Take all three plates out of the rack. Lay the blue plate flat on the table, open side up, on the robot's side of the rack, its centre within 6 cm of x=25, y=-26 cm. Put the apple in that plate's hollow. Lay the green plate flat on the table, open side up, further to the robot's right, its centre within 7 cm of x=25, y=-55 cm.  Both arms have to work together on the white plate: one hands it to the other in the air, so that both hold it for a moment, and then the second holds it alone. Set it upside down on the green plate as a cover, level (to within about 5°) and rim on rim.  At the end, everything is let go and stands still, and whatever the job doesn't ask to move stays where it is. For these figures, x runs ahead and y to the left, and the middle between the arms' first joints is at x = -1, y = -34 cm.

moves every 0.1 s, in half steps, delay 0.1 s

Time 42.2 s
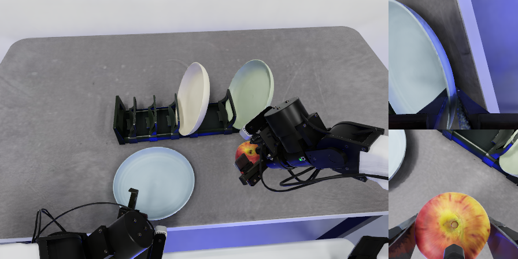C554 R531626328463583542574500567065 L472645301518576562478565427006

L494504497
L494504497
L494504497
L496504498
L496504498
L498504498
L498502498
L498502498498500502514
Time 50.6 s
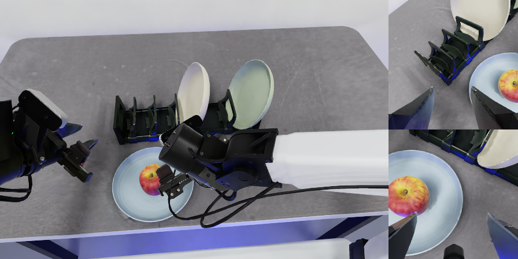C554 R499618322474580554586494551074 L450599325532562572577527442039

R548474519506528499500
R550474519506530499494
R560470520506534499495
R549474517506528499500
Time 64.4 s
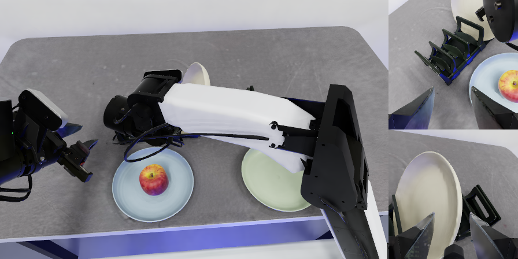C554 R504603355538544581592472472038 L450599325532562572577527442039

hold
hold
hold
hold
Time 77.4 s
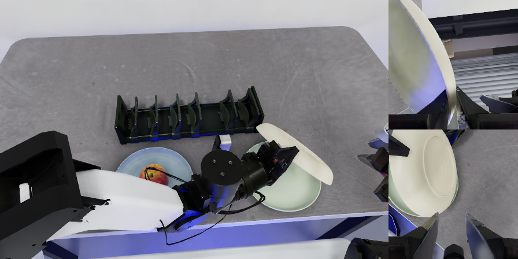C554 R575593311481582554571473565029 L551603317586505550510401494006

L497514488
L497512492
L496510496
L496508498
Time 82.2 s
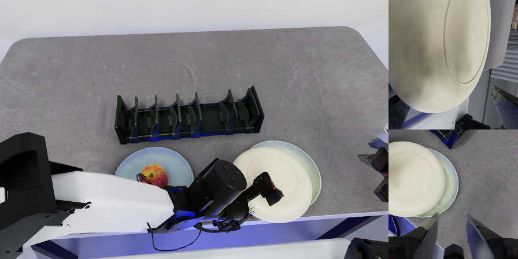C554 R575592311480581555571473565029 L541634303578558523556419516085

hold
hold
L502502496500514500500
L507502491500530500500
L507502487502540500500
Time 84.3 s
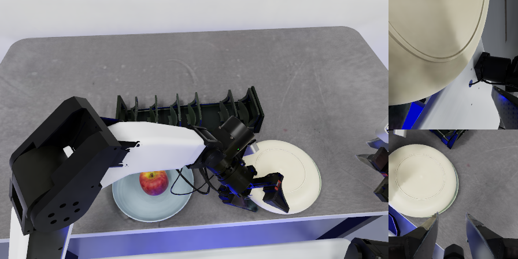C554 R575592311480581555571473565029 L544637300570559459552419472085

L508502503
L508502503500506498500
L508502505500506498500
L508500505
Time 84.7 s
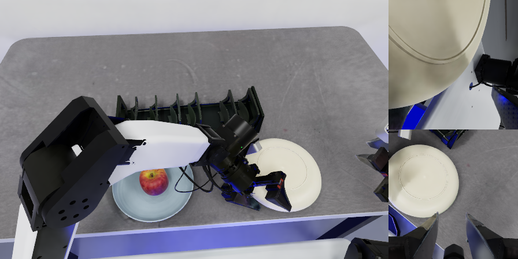C554 R575592311480581555571473565029 L546637301569558458551419471085

L508500503
L508500503500504498500
L508500505500506498500
L504500502
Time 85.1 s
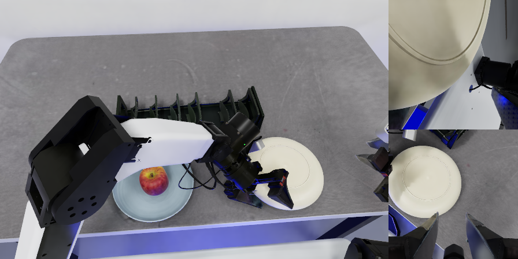C554 R575592311480581555571473565029 L547637303569558457550419470085

hold
hold
hold
hold
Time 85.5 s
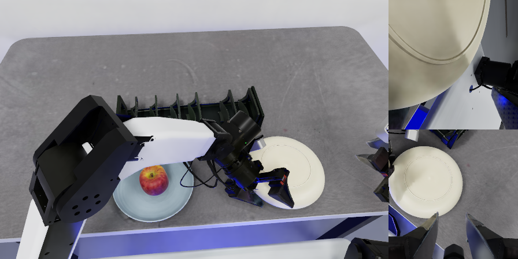C554 R575592311480581555571473565029 L547637303569558456550419470085

hold
hold
hold
L489500489
L478500480
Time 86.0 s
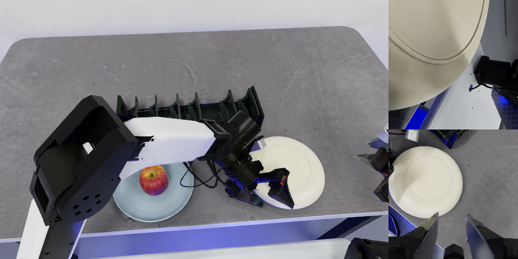C554 R575592311480581555571473565029 L547637302568558456549418470085

L471476471
L469452471
L472424473
L472414473
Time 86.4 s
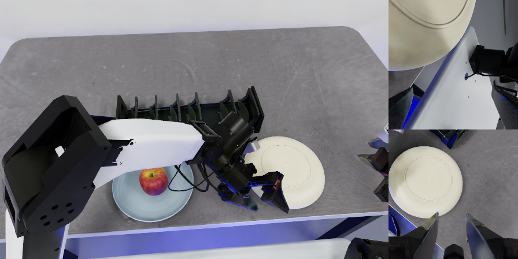C554 R575592311480581555571473565029 L541629298569557456548418469085

L478416478
L483422484
L491454491
L495484493
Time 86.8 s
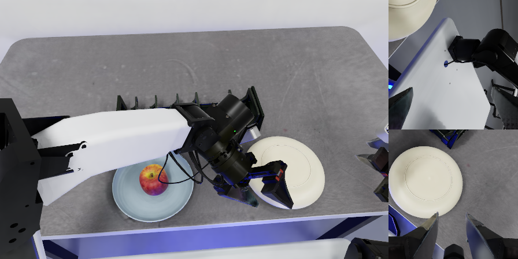C554 R575592311480581555571473565029 L539614295569557456548418469085

L496500496
hold
hold
hold
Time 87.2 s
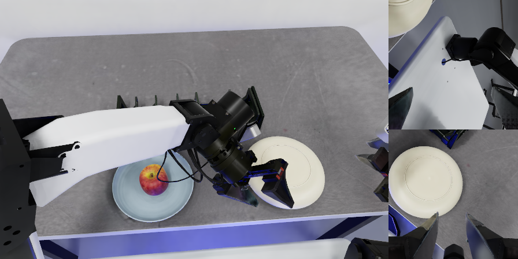C554 R575592311480581555571473565029 L538614295569558456549418469085

hold
hold
hold
hold
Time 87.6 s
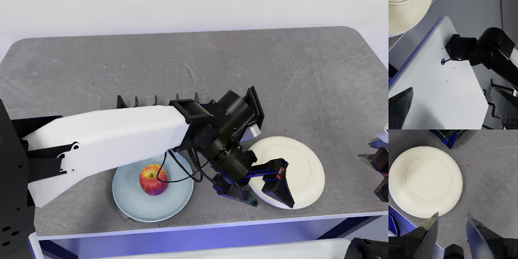C554 R575592311480581555571473565029 L538614295569557456549418470085

hold
hold
hold
hold
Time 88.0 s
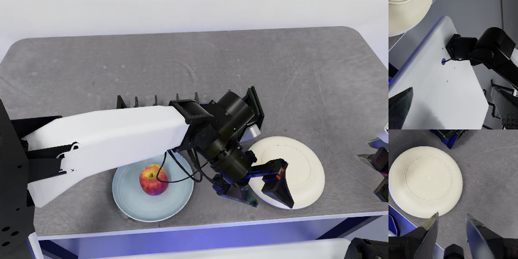C554 R575592311480581555571473565029 L538614295569558456549418470085

hold
hold
hold
hold
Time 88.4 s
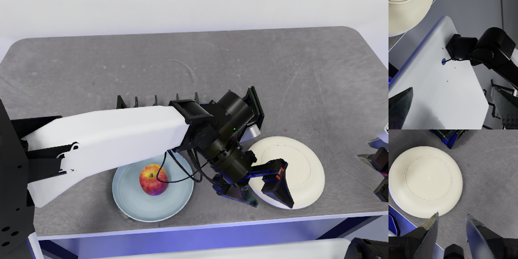C554 R575592311480581555571473565029 L538614295569558456549418470085

done
